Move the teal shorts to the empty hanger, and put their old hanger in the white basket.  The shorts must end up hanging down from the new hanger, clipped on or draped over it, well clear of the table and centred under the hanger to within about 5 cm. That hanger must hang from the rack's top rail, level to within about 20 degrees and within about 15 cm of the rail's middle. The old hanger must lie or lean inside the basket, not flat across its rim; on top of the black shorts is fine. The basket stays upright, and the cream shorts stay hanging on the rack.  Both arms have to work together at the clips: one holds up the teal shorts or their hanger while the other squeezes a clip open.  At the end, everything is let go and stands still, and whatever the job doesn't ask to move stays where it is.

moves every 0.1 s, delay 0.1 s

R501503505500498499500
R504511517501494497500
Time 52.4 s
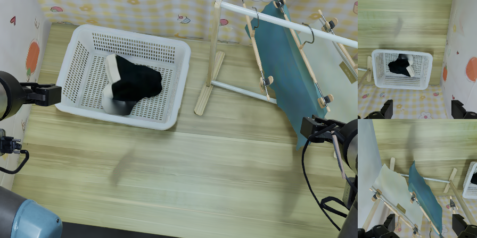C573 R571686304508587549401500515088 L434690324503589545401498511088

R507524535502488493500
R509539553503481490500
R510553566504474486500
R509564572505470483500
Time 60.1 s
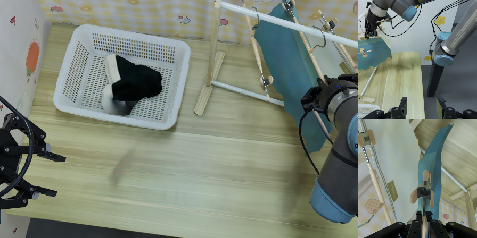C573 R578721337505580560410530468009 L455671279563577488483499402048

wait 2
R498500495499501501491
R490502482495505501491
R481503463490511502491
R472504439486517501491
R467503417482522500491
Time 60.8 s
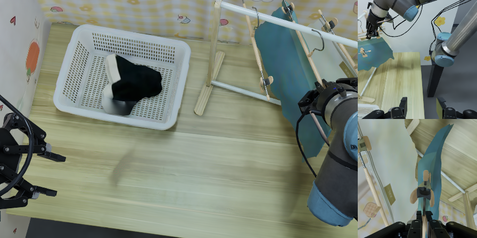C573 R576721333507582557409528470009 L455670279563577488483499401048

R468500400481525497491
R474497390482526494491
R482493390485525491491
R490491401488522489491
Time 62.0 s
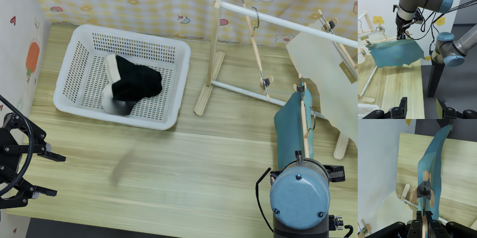C573 R566720289531591529406533499009 L455670279563577488483499402048

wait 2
R500500500
R499501500499503501491
R497502500499507502491
R494504499498512504491
R492505499498516506491
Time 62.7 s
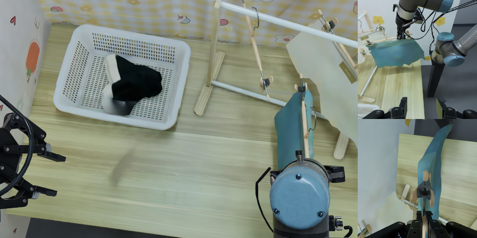C573 R565719289531591528405532501009 L455671279563577488483499402048

R490506498497521507491
R488507497496525507491
R486508497496529507491
R485508496495532507491
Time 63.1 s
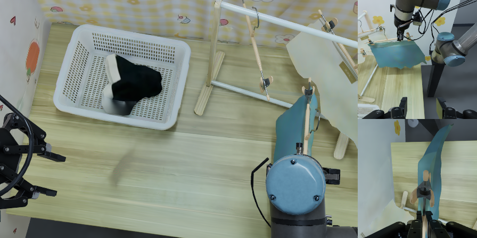C573 R563720289530593521405527516009 L455671279563577488483499402048

R484508495495535506491
R483508494494537505491
R483507493494538503491
R483506493494538502491
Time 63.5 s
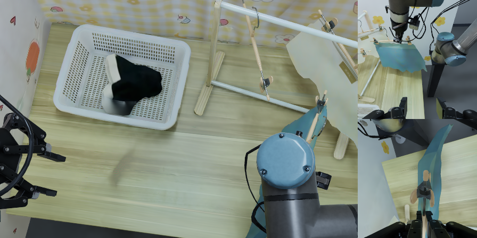C573 R559722288529595509412523541009 L455671279563577488483499402048

R483505493494538500491
R484504493495537498491
R485504493495535497491
R486503493495532496491
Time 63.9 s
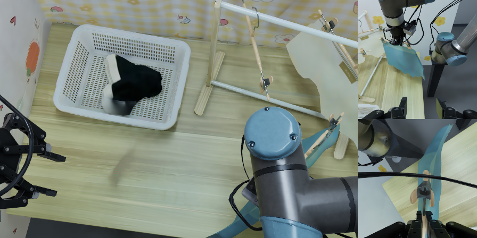C573 R555723286529596495428525565009 L455671279563577488483499402048

R488503493496528495491
R489502494496524495491
R491502495497520496491
R494501496498514497491
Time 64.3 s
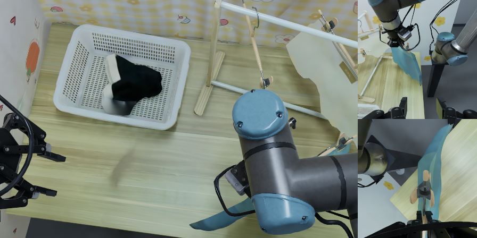C573 R552724285530594485447530579009 L455671279563577488483499402048

R496501498498509498491
R498501499499505499491
R499501499499503499491
hold
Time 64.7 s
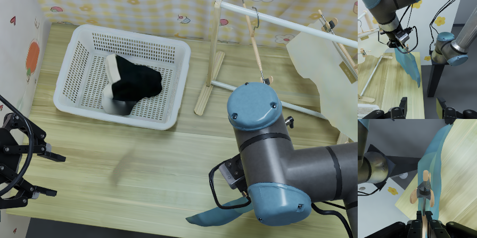C573 R551724284530593480455532583009 L455671279563577488483499402048

hold
hold
hold
R497501500500500501491
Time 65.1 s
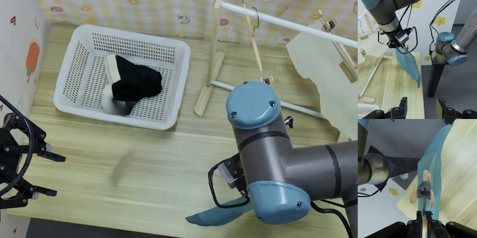C573 R551724284530593480456533584009 L455671279563577488483499402048

R490501498500501504491
R477502495500504509491
R462503492499506515491
R447502489499509521491
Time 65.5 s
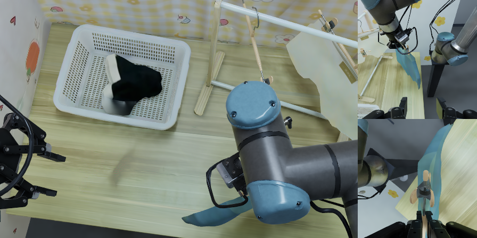C573 R549725283527594479457532584009 L455671279563577488483499402048

R432498487498511527491
R420493485498513531491
R410485485497515535491
R403477485496516538491
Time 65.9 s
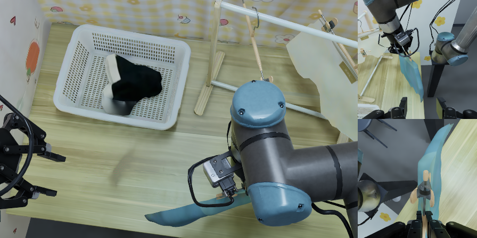C573 R534725281506597476458524588009 L455671279563577488483499402048

R399467486495517540491
R398458488494517541491
R401449490494516541491
R408443493494515539491
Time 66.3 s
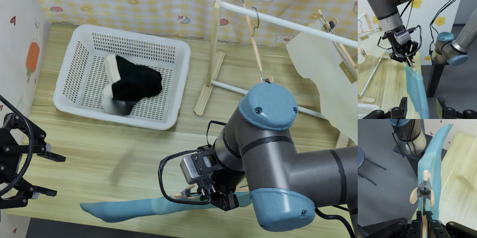C573 R510719277472592474465515592009 L455671279563577488483499402048

R417439494494514537491
R427439496494512534491
R440442497494511530491
R453450498495508524491
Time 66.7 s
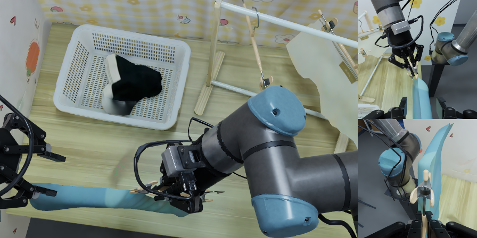C573 R490705276442577475472510596009 L455671279563577488483499402048

R467461499496506518491
R479474500498504512491
R488484500499502507491
R494491500500501504491
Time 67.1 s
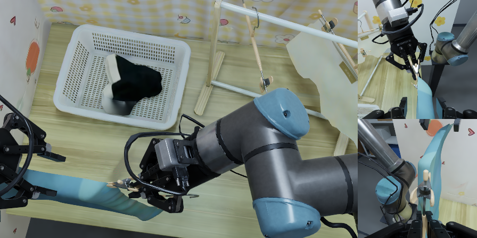C573 R480695276428566476476509597009 L455671279563577488483499402048

R497495500
R499497500
R499498500
hold
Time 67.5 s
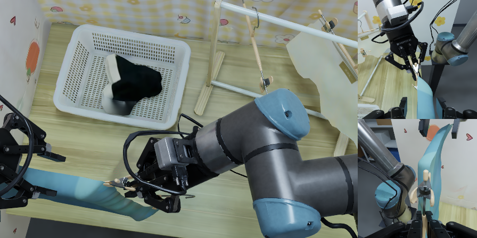C573 R479694276427564477477509597009 L455671279563577488483499402048

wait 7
L507509500
L522527498
L537544495499500501500
L541549493
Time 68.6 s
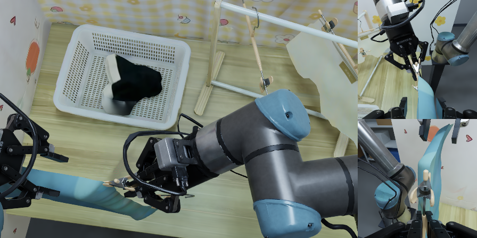C573 R479694276427564477477508597009 L457673279563577488483499401048

L534539494
L522527495
L512515497
L506508499
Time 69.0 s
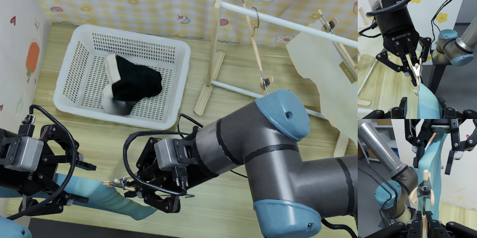C573 R479694276427564477477508597009 L465682278562577487483498402048

L503504499
L501502500
hold
hold
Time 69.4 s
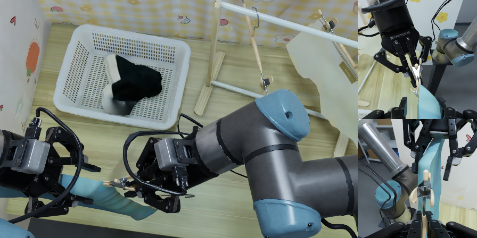C573 R479694276427564477477508597009 L466684277562577487483498402048

hold
L500499500500500500460
L500499500500500500460
L500499500500500500460
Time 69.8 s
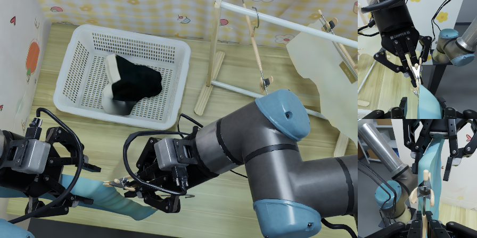C573 R479694276427564477477509597009 L466684277562577487483498402048

hold
L500499500500500500463
L500500500500500500478
L500500500500500500491
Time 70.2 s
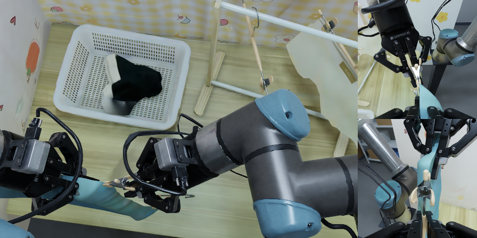C573 R479694276427564477477509597009 L466684277562577487483498402008

L500500500500500500492
L500500500500500500493
R500500500500500500540
R500500500500500500540
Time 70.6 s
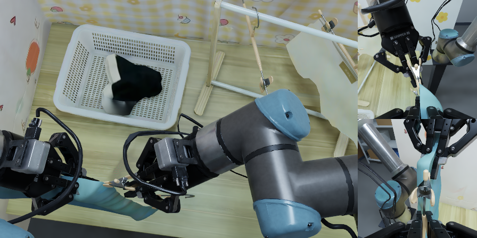C573 R479694276427564477477509597009 L466684277562577487483498402007

R500500500500500500540
R500500500500500500540
R500500500500500500532
R500500500500500500516
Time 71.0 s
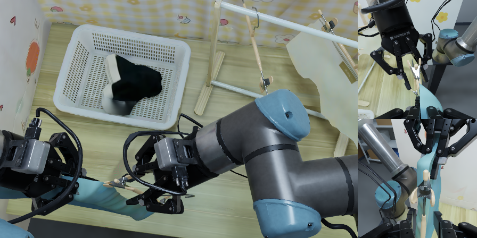C573 R479694276427564477477509597042 L466684277562577487483498402007

hold
hold
hold
hold
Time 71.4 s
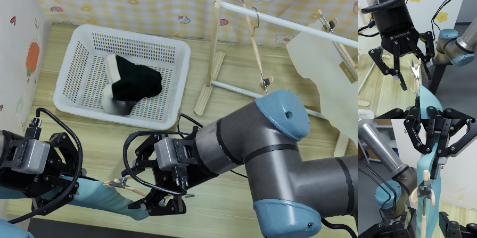C573 R479694276427564477477509597052 L466684277562577487483498402007

hold
R511501503501501498500
R537504510502504494500
R572507515503508488500
R604508514504511483500
R623509506503513481500
R622508495501512481500
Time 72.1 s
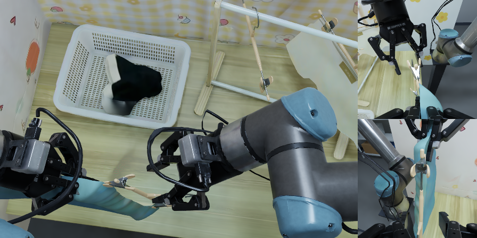C573 R493695279431570482483508598052 L466684277562577487483498402007

R600506488500510484500
R569504487499506489500
R541502490499504493500
R521500494500502497500
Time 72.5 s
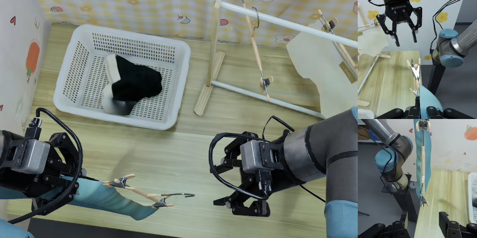C573 R518697278440579488493509599052 L466684277562577487483498402007

R510500497
R504499498
R502500499
hold
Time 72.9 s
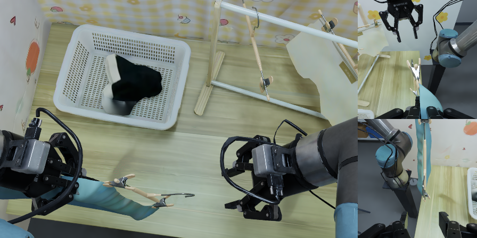C573 R522697276441580489494510599052 L466684277562577487483498402007

hold
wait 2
R494510504499498502500
R479534512498493508500
R459566517496487516500
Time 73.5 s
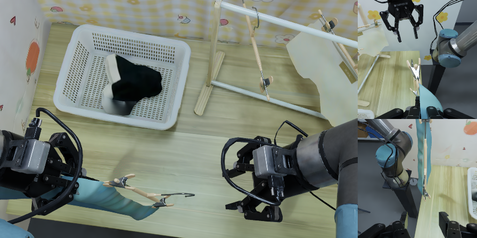C573 R522698276441580489494510599052 L466684277562577487483498402007

R440595513495483523500
R431607503494481526500
R444586497495486521500
R454569491496489516500
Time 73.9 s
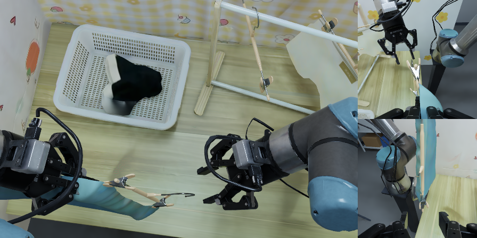C573 R510717280431569478480511597052 L466684277562577487483498402007

R470543491497493510500
R482526494498496506500
R490514497499498503500
R495507499
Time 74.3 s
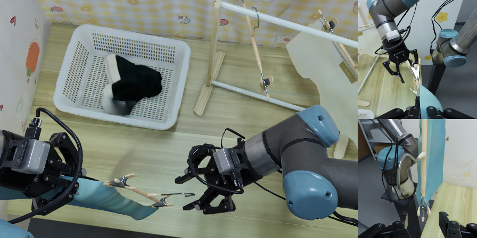C573 R502730278426561471472511595052 L466684277562577487483498402007

R498503500
hold
hold
hold
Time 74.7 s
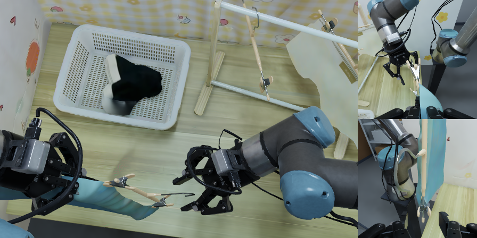C573 R501731278426560471471511595052 L466684277562577487483498402007

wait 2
R495503499501500500489
R491507497501500500489
R487511496501500500489
R484513495
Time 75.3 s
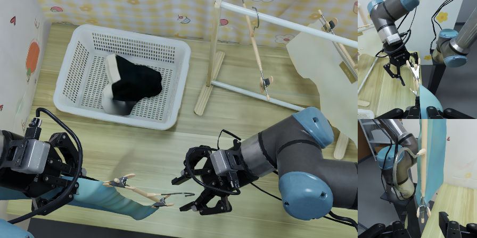C573 R500731278425560471471510595048 L466684277562577487483498402007

R482515494
R482515494501499499500
R483514495
R488510496
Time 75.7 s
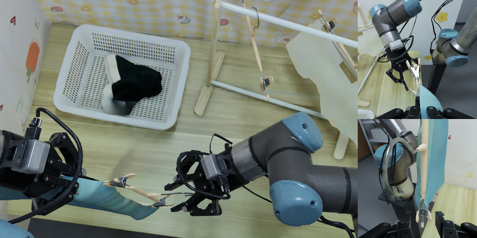C573 R496735277426560471471510595041 L466684277562577487483498402007

R492507497
R495504498500500500460
R498502499500500500460
R499501500500500500460
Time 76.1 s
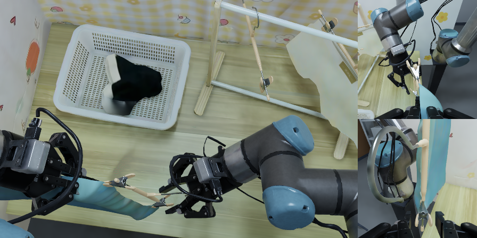C573 R494737276426561471470509595041 L466684277562577487483498402007

hold
R500500500500500500472
R500500500500500500484
R505498502501500497485
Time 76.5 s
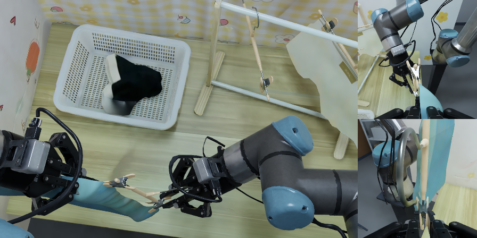C573 R493737276426561471470509595015 L466684277562577487483498402007

R510495503501500495485
R515493505502500493490
R518491507503499491490
R518491507503499491490
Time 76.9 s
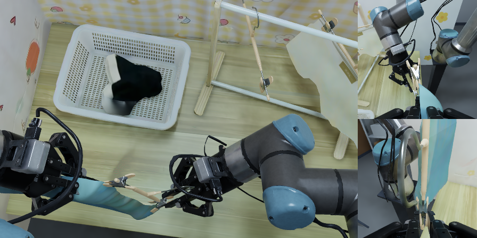C573 R495736277428564471471510595015 L466684277562577487483498402007

R517491507503499491490
R515492506503499493490
R511494504502500495490
R507496503501500497490
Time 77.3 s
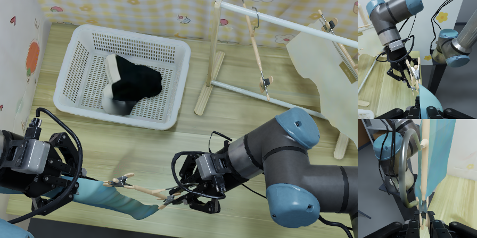C573 R499735278433569472470510595015 L466684277562577487483498402007

R504498502501500498537
R502499501500500499537
R501499500500500500537
R501499500500500500537
